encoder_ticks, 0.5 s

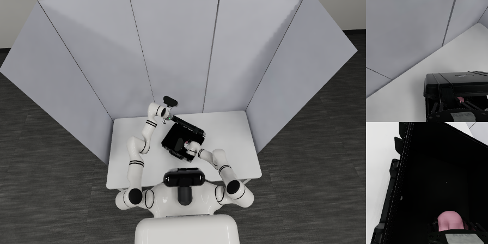R joints 62 123 -145 -33 34 40 2, 462 -50 47, 47 6 -88, 82 -40 41, 53. L joints -90 -98 92 34 -49 -83 5, 536 47 333, 33 -21 -92, -54 -84 0, 22. Camera -132 10 1512, 48 -2 -88, -5 -100 0
2755,3443,402,1675,2438,2498,2069,53,1024,932,3097,2434,1491,1106,2101,22

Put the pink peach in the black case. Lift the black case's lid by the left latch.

2753,3445,401,1681,2437,2494,2072,61,1024,932,3097,2434,1491,1106,2101,0
